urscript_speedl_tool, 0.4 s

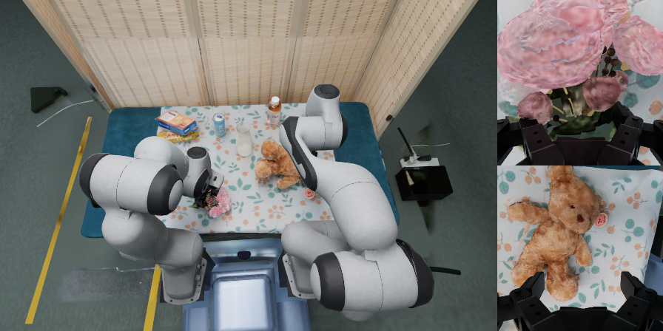R 204 893 540, 0 100 2, 5 2 -100, 85. L -207 1164 462, -4 99 -14, -28 -15 -95, 68. Camera 1200, -1 88 48, 100 1 0

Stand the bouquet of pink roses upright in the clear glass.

speedl(in_tool([0.000, 0.000, 0.000, 0.00, 0.00, 0.00]), a=5) # right
rq_move(0) # right
speedl(in_tool([-0.001, 0.001, 0.003, -0.01, 0.00, 0.00]), a=5) # left
rq_move(62) # left
